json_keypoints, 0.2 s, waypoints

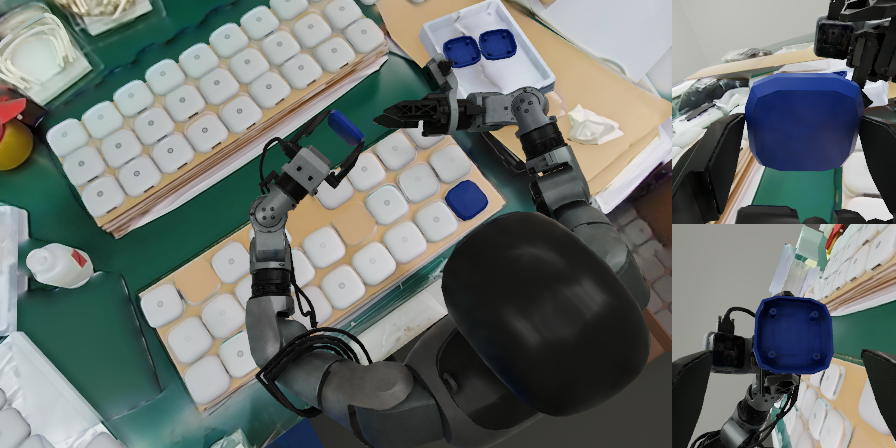R 354 -68 152, 42 91 8, 34 -7 -94, 81. L 366 1 151, 34 -94 7, -89 -34 -31, 64. Camera 97 150 758, 23 -11 -97, -48 -88 -1
{"right": {"points": [304.4, -177.1, 142.5, 337.3, -64.9, 199.8, 371.6, -72.0, 105.0]}, "left": {"points": [324.8, 113.7, 142.0, 328.1, -13.3, 137.7, 403.0, 15.8, 163.5]}}

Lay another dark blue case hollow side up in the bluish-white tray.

{"right": {"points": [303.4, -171.9, 135.2, 333.9, -62.2, 198.8, 368.9, -63.8, 103.2]}, "left": {"points": [328.8, 110.9, 140.0, 342.2, -13.2, 146.6, 402.6, 14.0, 167.9]}}
